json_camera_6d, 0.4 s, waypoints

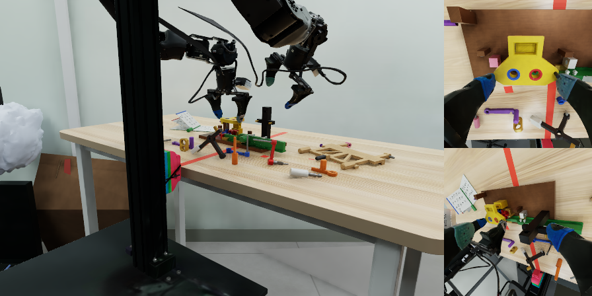R 161 -152 897, -29 69 67, 43 72 -55, 94. L 23 -93 981, 9 93 36, 71 19 -68, 81. Camera 230, 0 -97 -25
{"right": {"position": [0.161, -0.152, 0.897], "rotation": [0.853, -0.127, 0.506, 0.432, 0.717, -0.548], "gripper": 0.094}, "left": {"position": [0.023, -0.093, 0.981], "rotation": [0.697, -0.322, 0.641, 0.711, 0.192, -0.676], "gripper": 0.081}}

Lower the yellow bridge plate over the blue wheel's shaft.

{"right": {"position": [0.161, -0.152, 0.897], "rotation": [0.853, -0.127, 0.507, 0.432, 0.717, -0.547], "gripper": 0.094}, "left": {"position": [0.019, -0.092, 0.980], "rotation": [0.699, -0.320, 0.640, 0.709, 0.185, -0.681], "gripper": 0.040}}
